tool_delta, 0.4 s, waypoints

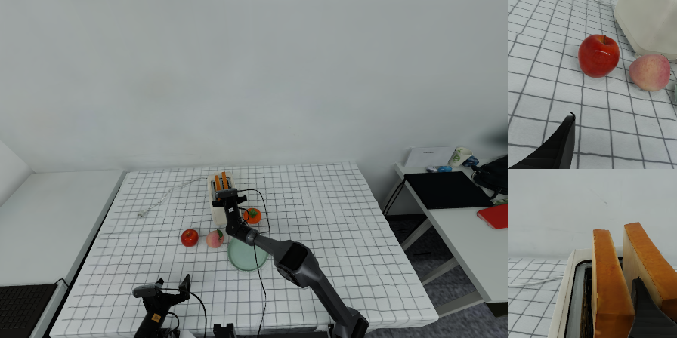R -142 753 611, -25 13 96, 97 5 24, 22. L -307 816 255, 9 41 91, 97 -26 3, 100. Camera 942, -2 72 70, 100 3 0

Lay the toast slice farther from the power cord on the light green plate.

R500500500500500500486 L500500500
